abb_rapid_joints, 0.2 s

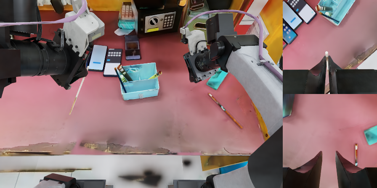R joints 4 95 80 -49 -9 -22, 373 -192 143, 42 18 -89, 46 -89 4, 23. L joints -11 74 93 -69 18 32, 281 143 310, 55 -42 -72, -71 -69 -15, 3. Camera 31 -1 667, 46 0 -89, 0 -100 0
T_ROB_R: MoveAbsJ [3.7,95.3,80.1,-48.6,-9.1,-22.0], vmax, fine, tool0;
T_ROB_R: g_MoveTo 22.8;
T_ROB_L: MoveAbsJ [-10.7,73.5,93.2,-68.9,17.8,31.9], vmax, fine, tool0;
T_ROB_L: g_MoveTo 3.0;

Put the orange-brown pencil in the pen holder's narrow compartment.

T_ROB_R: MoveAbsJ [-0.4,99.6,84.6,-53.1,-9.8,-28.9], vmax, fine, tool0;
T_ROB_R: g_MoveTo 23.7;
T_ROB_L: MoveAbsJ [-12.9,76.3,96.9,-64.7,16.9,22.5], vmax, fine, tool0;
T_ROB_L: g_MoveTo 0.0;
